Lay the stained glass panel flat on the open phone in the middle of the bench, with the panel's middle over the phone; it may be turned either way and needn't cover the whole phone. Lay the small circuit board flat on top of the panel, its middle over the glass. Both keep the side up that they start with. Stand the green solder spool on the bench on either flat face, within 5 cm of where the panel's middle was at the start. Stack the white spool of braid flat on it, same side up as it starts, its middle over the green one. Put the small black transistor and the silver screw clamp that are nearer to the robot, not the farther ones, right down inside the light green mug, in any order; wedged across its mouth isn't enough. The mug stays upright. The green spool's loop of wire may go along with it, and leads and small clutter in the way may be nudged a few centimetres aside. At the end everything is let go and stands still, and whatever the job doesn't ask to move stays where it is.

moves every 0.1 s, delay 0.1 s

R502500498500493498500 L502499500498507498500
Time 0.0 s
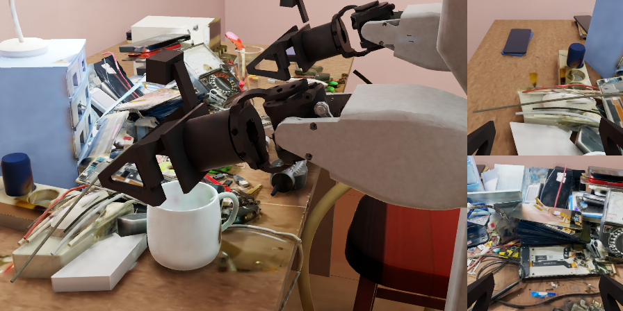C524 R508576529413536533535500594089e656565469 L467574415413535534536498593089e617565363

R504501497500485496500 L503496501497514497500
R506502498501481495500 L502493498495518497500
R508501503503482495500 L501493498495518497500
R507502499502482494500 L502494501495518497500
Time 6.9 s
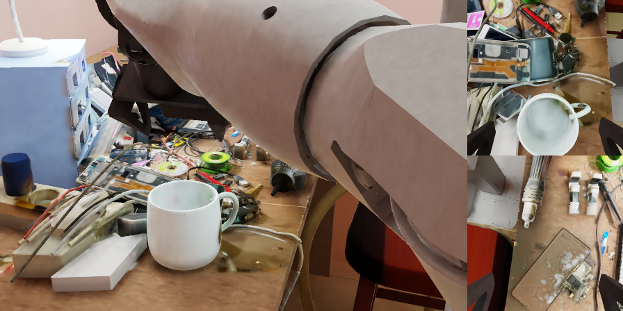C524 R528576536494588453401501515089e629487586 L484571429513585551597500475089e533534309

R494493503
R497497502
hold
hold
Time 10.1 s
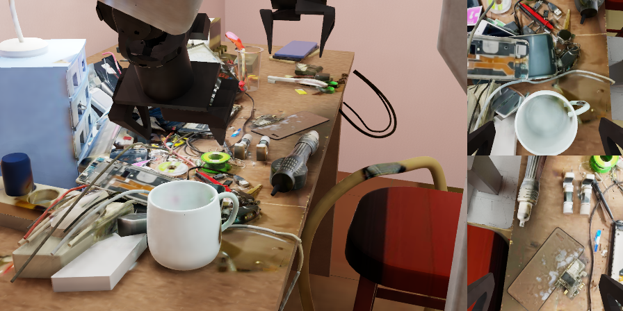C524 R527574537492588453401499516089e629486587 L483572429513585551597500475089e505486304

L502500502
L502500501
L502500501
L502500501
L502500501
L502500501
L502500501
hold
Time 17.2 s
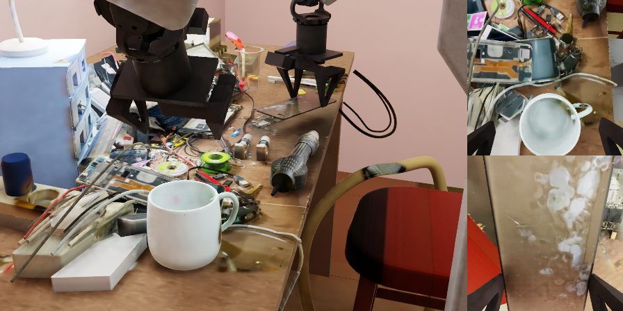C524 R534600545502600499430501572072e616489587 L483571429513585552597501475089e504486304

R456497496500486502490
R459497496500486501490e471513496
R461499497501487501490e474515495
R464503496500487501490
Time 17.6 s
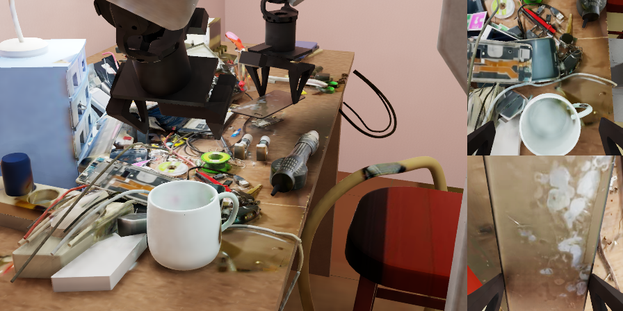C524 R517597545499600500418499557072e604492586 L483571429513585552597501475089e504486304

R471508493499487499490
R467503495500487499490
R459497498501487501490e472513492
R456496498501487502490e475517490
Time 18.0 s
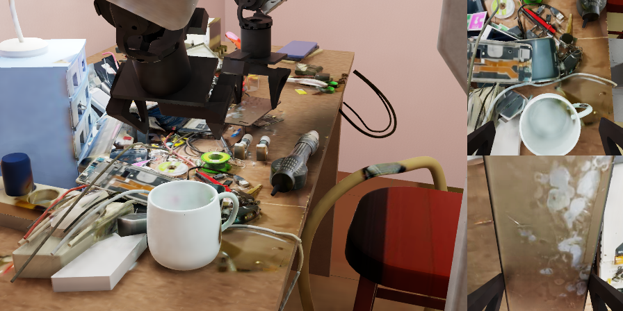C524 R507600543501600500409501542072e593495584 L483571429513585552597501475089e504486304

R467504496500488501490
R486513495500491498490
R494515497500496498490
R491512500e499521493
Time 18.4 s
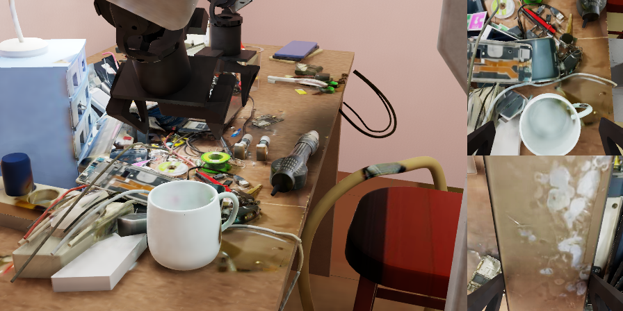C524 R495600542500600500404500529072e585500581 L483571429513585552597501475089e504486304

R492511501e503524492
R497514499e504523493
R504518497
R505514497
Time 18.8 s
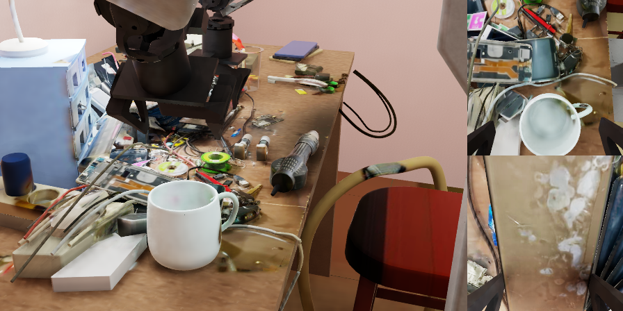C524 R491602543498600500404498529072e585506579 L483571429513585552597501475089e504486304

R499507498
R496505500
R496506500e502511496
R498505499e503511496
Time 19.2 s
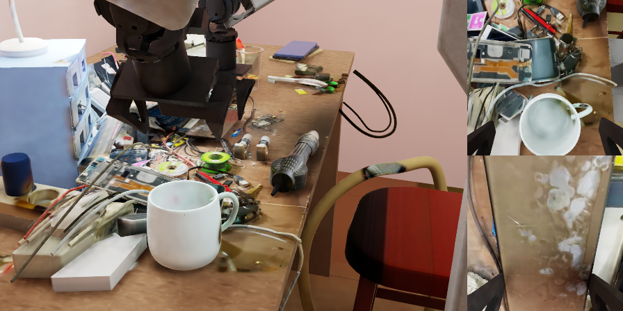C524 R492606543500600500404499529072e585508578 L483571429513585552597501475089e504486304

R503507497
R505507498
R500502499
hold
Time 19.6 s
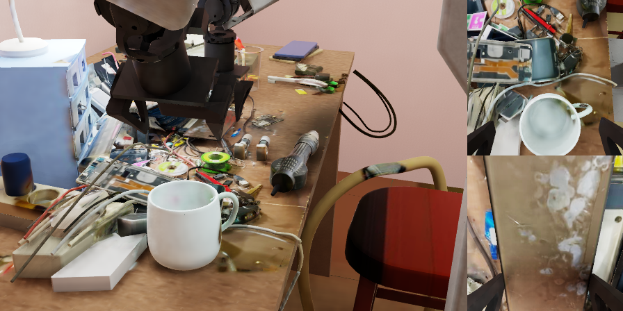C524 R491607543499600500404499529072e585510577 L483571429513585552597501475089e504486304

hold
hold
hold
hold
hold
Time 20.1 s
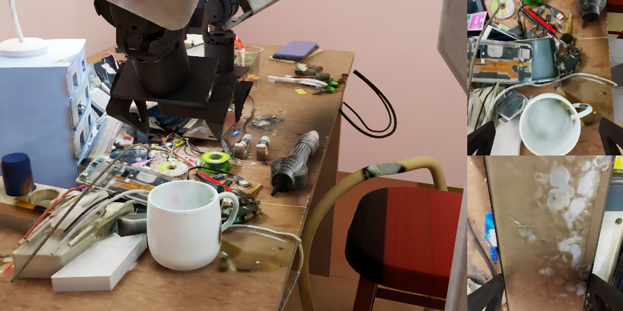C524 R491608543499600500404499529072e585510577 L483571429513585552597501475089e504486304

hold
R501500500500500500514
R502500499500500500508
R502495500500500500505
R502490501
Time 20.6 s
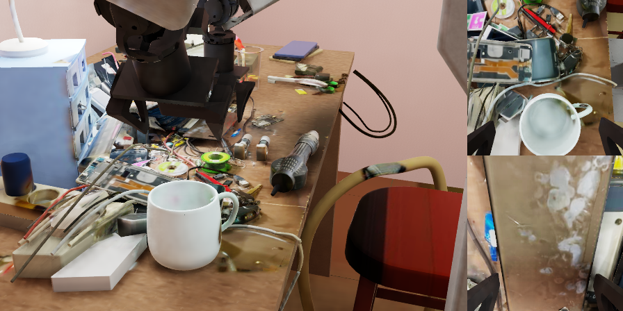C524 R491608542499600500404499529080e585510577 L483571429513585552597501475089e504486304

R504481501500500500480
R506472504500501501480
R513480509501509501491
R520491512501517500500
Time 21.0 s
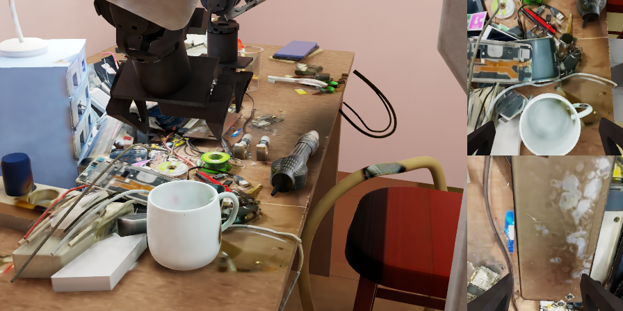C524 R493601542499600500405500530058e588508579 L483571429513585552597501475089e504486304

R528502511500520499500
R535508509499519498500
R537509510499519498500
R534507511499518498500
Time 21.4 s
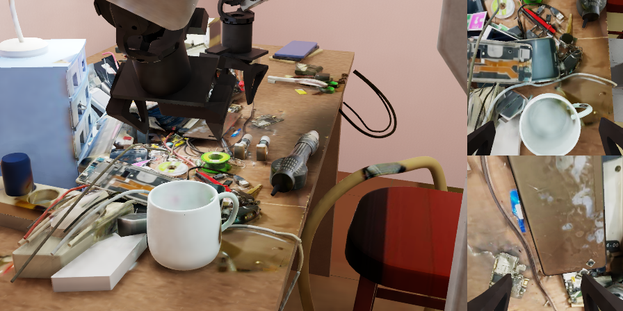C524 R501600545498600500416499554059e597507581 L483571429513585552597501475089e504486304

R522504508500511499500
R520504506500510499500
R518502505500512500500
R515497507500512500500
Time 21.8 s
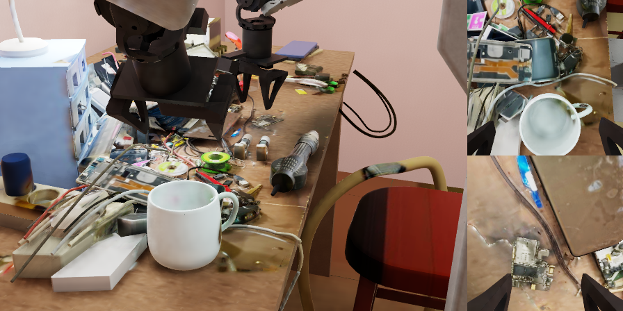C524 R510603547500600499425500567059e604506582 L483571429513585552597501475089e504486304

R509493511501511501500e495464511
R507495512501510501500e498473508
R506498510501509501500e500483505
R503500508501506501500
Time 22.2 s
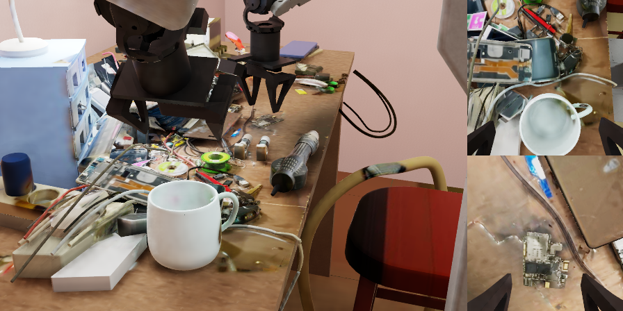C524 R513604548500600499432500573059e602499585 L483571429513585552597501475089e504486304

R505504504
R505507502500502500500
R506508501500503499500
R507507500
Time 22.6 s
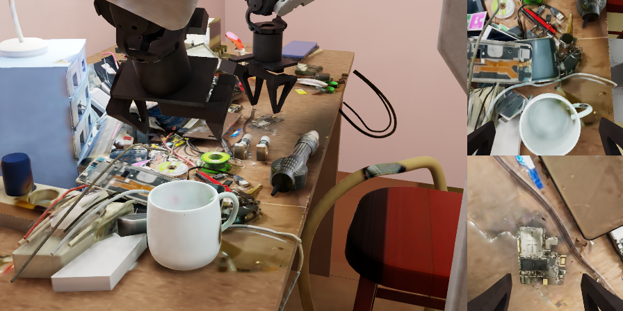C524 R515605550499600500435499576059e602497585 L483571429513585552597501475089e504486304

R503503501
hold
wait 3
R498503500500502500500
R496506498500504500500
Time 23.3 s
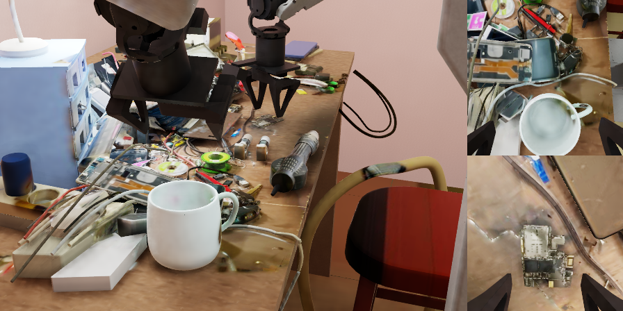C524 R516607550500600500436500577059e603498585 L483571429513585552597501475089e504486304

R497509499
R498508497
R499508499e504513496
R500508499e506515496
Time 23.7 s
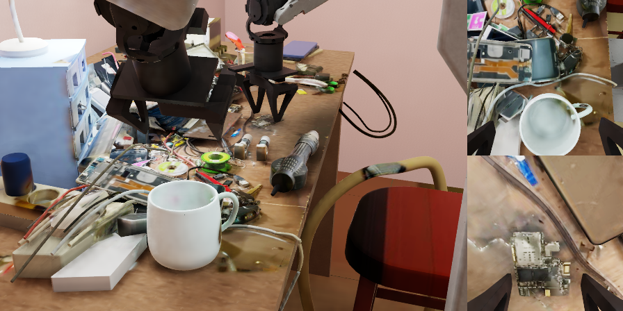C524 R514609550499600501439499579059e601499585 L483571429513585552597501475089e504486304

R505510498
R508510497
R505506497
R504504498
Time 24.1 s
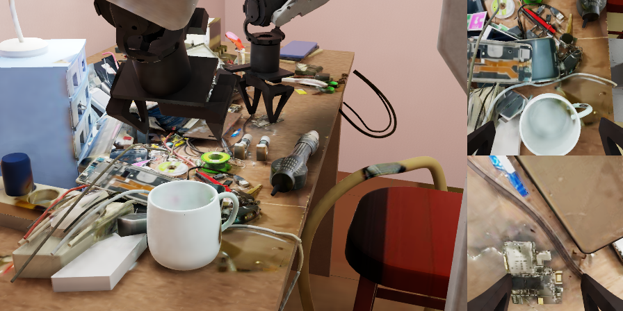C524 R513610550498600500439498579059e602501584 L483571429513585552597501475089e504486304

R504504498500499499476
R504505498500499499476
R503504499500499500487
R503504501
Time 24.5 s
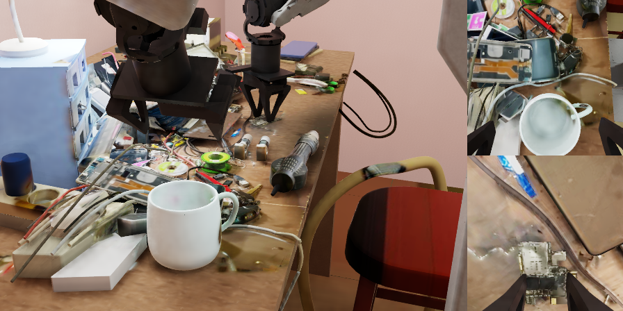C524 R513610549499600499439500579034e602501584 L483571429513585552597501475089e504486304

R503504501
R503504501
R503494501
R503484501
R502475501
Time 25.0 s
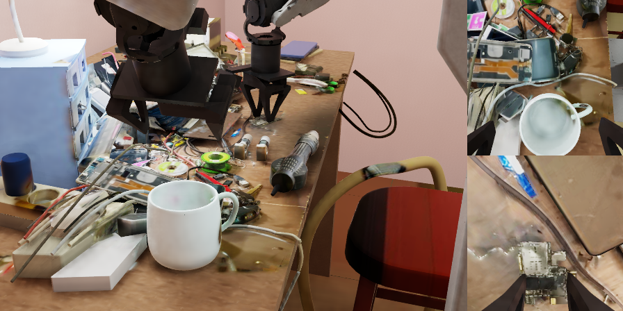C524 R514610549499600500438500579035e601500584 L483571429513585552597501475089e504486304

R497467502e494467508
R490471503e495475506
R488477502e496483504
R491486501
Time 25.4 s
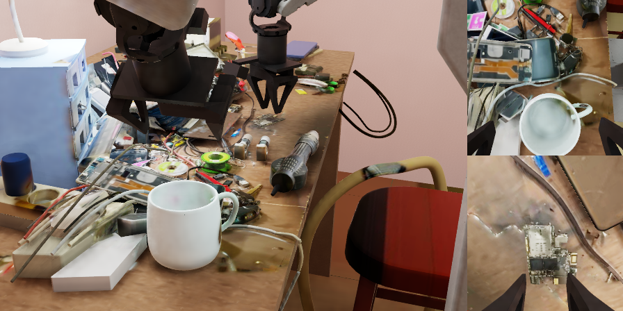C524 R516604550501600500438500579035e601494586 L483571429513585552597501475089e504486304

R498495500
R502498498
R501498498
R500498498
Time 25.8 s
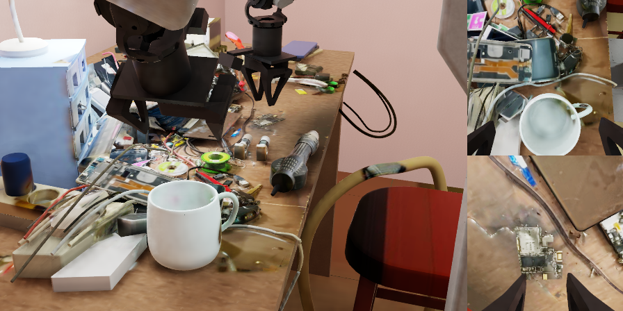C524 R514602550499600501438499579035e600492586 L483571429513585552597501475089e504486304

R500498498
R500498498
R500497499
R500498499
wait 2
R499501499500500500525
R500505500500500500525
R500507499500500500514
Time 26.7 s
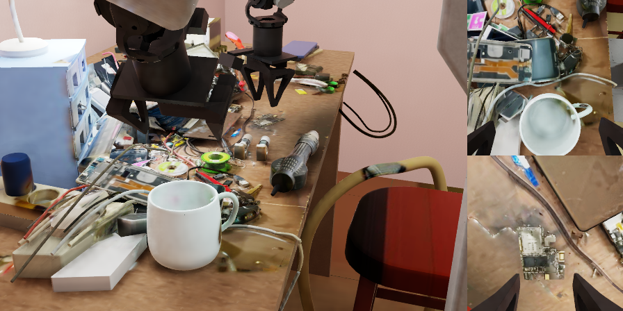C524 R514602550499600500438499579051e601492586 L483571429513585552597501475089e504486304

R500509499
R499509499e502513497
R498505499e502512497
R502505499
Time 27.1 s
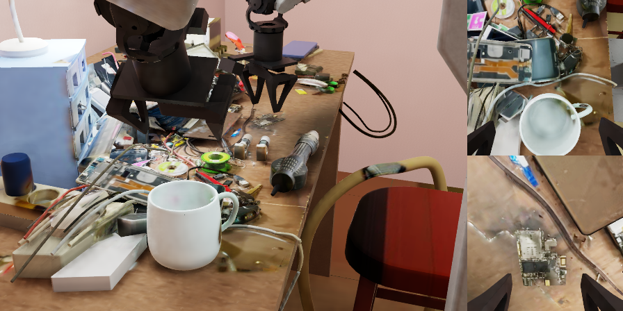C524 R514604550498600500439499579059e601494586 L483571429513585552597501475089e504486304

R505505500
R501502501
hold
hold
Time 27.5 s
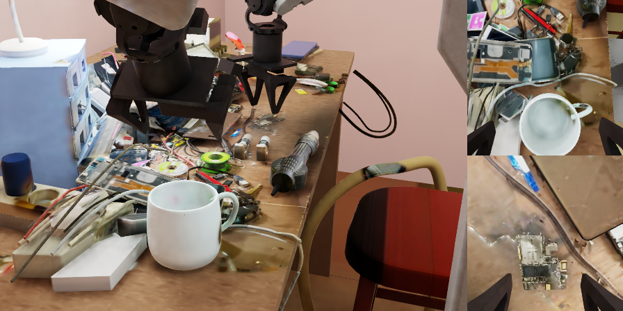C524 R514605550498600500438499579059e601495585 L483571429513585552597501475089e504486304

hold
hold
R504502501500499500500
R507505502500498500500
R506507501
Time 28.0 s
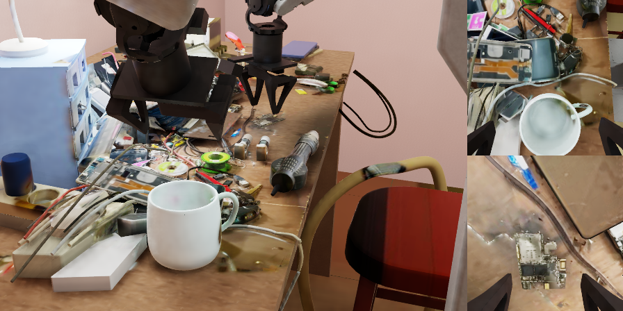C524 R514605550498600500438499578059e601496585 L483571429513585552597501475089e504486304

R503506501e508513497
R500509500e507518496
R504516500e506519495
R509518499
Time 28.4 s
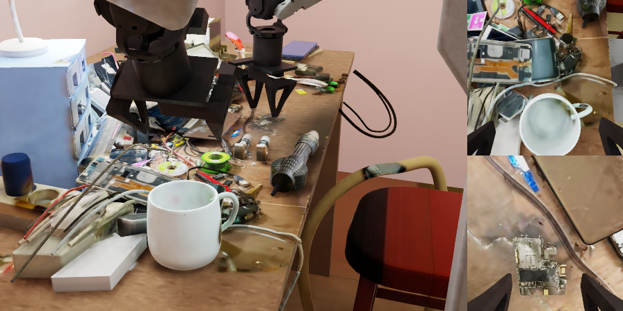C524 R513607550497600500437498577059e603499585 L483571429513585552597501475089e504486304

R509516497
R502507497
R500505497e502509497
R500505496e502509497
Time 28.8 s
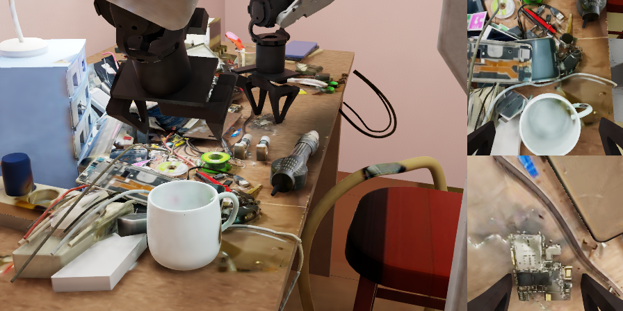C524 R516610551499600500438499578059e604501584 L483571429513585552597501475089e504486304

R505508496
R503506496499499499477
R501505496499499500477
R499504500501499501487
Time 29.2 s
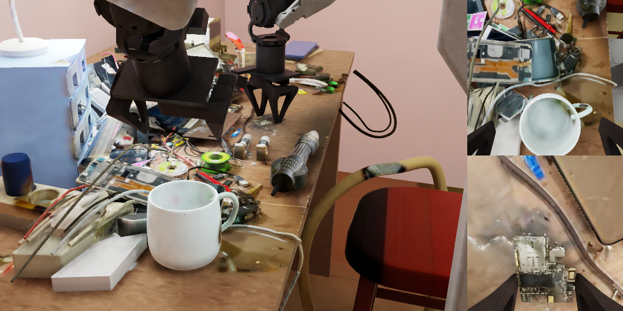C524 R516611550500600499438501578048e605503584 L483571429513585552597501475089e504486304

R499504500501499501489
R499504500501499501489
R498504500501499501489
R499494500
R499484500
R499476501
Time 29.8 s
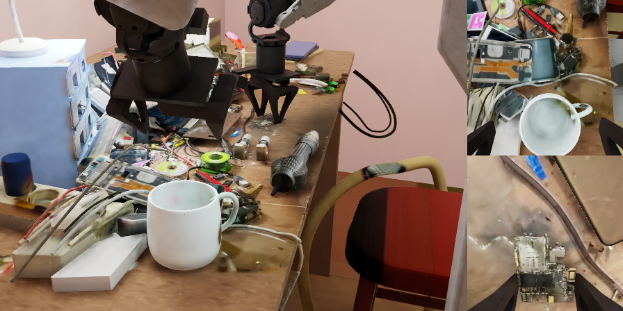C524 R517611550500600500437501578047e604502584 L483571429513585552597501475089e504486304

R495468502
R491473504e497477506
R490479503e498485504
R491488502
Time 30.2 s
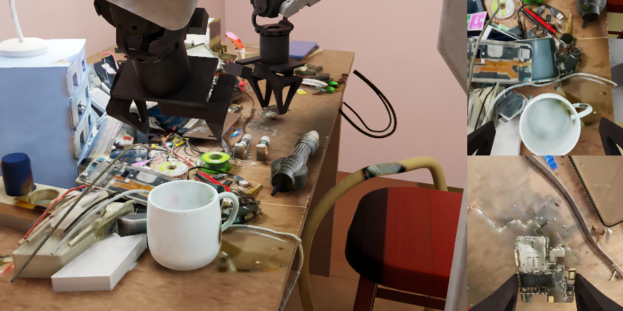C524 R517604550501600500437501577047e603495586 L483571429513585552597501475089e504486304

R498498500
R502501499
R502501498
hold
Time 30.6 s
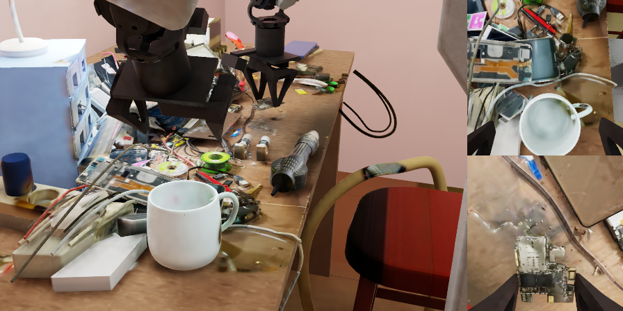C524 R515602551499600500437499577047e602493586 L483571429513585552597501475089e504486304

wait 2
R489498493500492500490
R479497489500484500490
R467494484500481502490
R460490484500481503490e472507494
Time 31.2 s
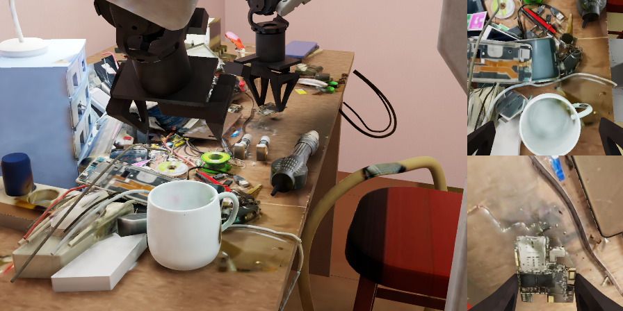C524 R515604548502600500427502569047e598493586 L483571429513585552597501475089e504486304

R464492485500481502490e474509493
R473499484500481500490
R479503483500481499490
R471498484500481500490e474508491
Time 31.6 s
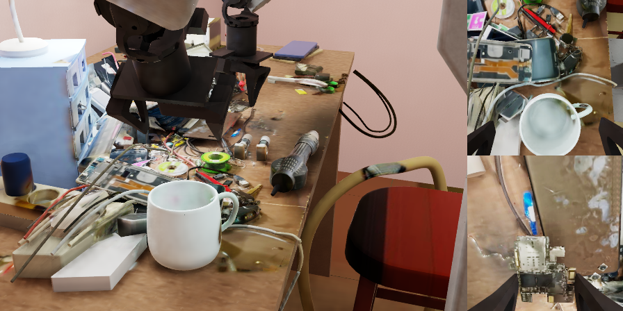C524 R502601542500600500412500547047e588495583 L483571429513585552597501475089e504486304

R467495487501482501490e478512491
R472499489500484502490
R490506491500490500490
R497511496500497499490
